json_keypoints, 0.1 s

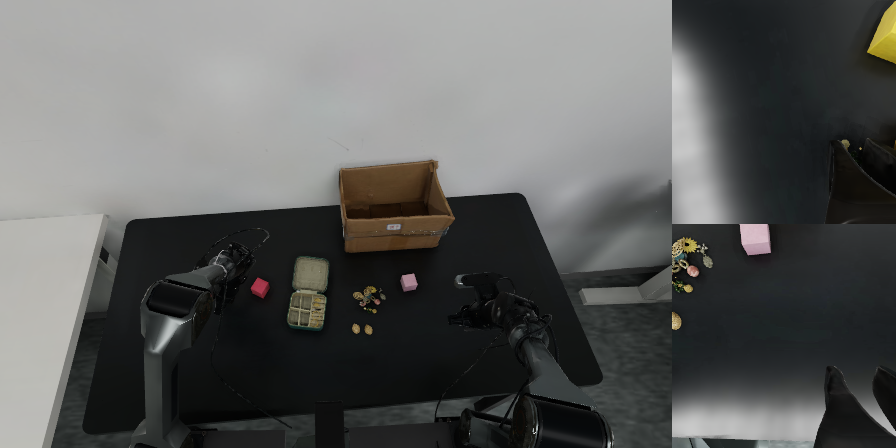R 240 -340 150, 30 2 -96, 5 -100 0, 26. L 370 269 31, 0 36 -93, 98 -18 -7, 16. Camera -80 -5 1050, 55 -4 -83, -5 -100 1
{"right": {"points": [204.3, -341.8, 264.4, 238.6, -316.7, 149.9, 240.9, -362.8, 149.8]}, "left": {"points": [370.3, 225.4, 142.7, 387.9, 265.6, 29.5, 352.3, 271.9, 32.0]}}

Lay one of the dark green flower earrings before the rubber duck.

{"right": {"points": [204.4, -341.6, 264.7, 238.6, -317.1, 150.0, 240.8, -362.2, 150.0]}, "left": {"points": [375.1, 228.1, 139.7, 394.9, 266.6, 26.7, 362.6, 271.8, 27.5]}}
